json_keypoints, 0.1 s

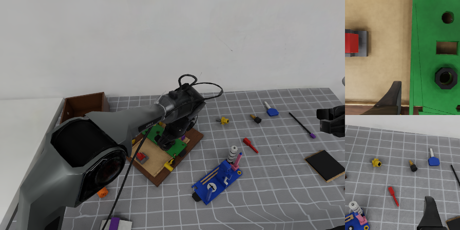R 268 -278 298, 77 3 -64, 10 -99 7, 37. L 372 56 69, 17 20 -97, 75 -67 0, 81. Camera 11 38 597, 66 2 -75, 0 -100 -3
{"right": {"points": [175.4, -281.6, 374.5, 265.2, -249.9, 296.2, 270.6, -306.0, 300.1]}, "left": {"points": [351.3, 32.9, 185.0, 409.7, 22.9, 69.1, 334.4, 90.0, 69.3]}}

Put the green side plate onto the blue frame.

{"right": {"points": [175.4, -281.4, 374.4, 265.2, -249.7, 296.1, 270.7, -305.7, 300.0]}, "left": {"points": [354.3, 36.7, 172.1, 413.0, 26.4, 56.4, 337.4, 93.4, 56.1]}}
